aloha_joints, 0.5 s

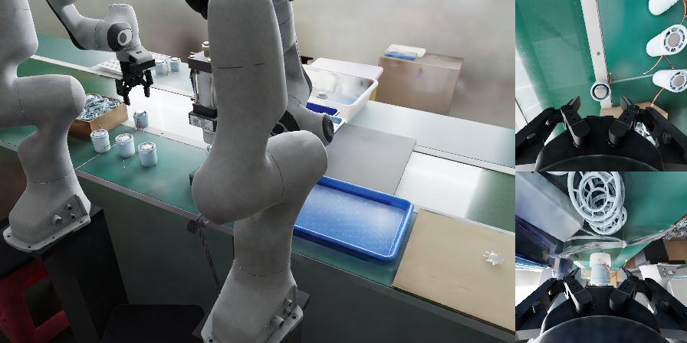R joints 65 12 -45 -154 101 119 -23, 338 -33 89, 1 84 -54, -100 1 0, 80. L joints 47 17 -27 -129 13 144 65, 510 487 99, 0 0 -100, -99 17 0, 80. Camera -515 -587 744, 72 40 -57, 48 -88 -1
[0.813, 0.301, -0.473, -2.254, 0.229, 2.514, 1.129, 0.94, 1.136, 0.211, -0.785, -2.691, 1.764, 2.083, -0.401, 0.94]

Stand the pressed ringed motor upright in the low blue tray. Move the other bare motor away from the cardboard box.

[0.774, 0.397, -0.420, -2.249, 0.307, 2.594, 1.079, 0.94, 1.200, 0.243, -0.720, -2.638, 1.871, 2.123, -0.364, 0.94]
